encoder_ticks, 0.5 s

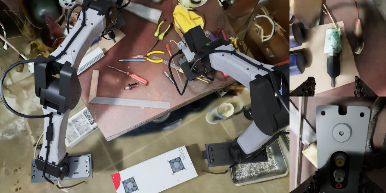R joints 21 104 61 -39 -1 -3, 313 -188 19, 12 5 -99, 40 -92 0, 42. L joints -26 136 122 -58 -14 -46, 500 109 84, 38 9 -92, 36 -93 6, 45. Camera 8 17 898, 25 -2 -97, -9 -100 0
2287,3233,2742,1602,2042,2014,42,1747,3598,3441,1389,1886,1523,45

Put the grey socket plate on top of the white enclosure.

2321,3118,2747,1452,2037,1964,32,1747,3598,3441,1389,1886,1523,45
